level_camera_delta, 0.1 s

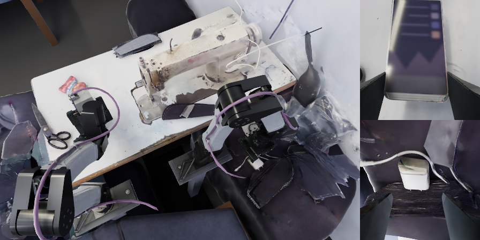R 313 907 290, -1 100 2, 84 0 54, 66. L -346 779 408, -52 42 74, 83 5 56, 76. Camera 857, 0 90 44, 100 1 0

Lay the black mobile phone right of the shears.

R499506493498498501501 L470523492505477499486
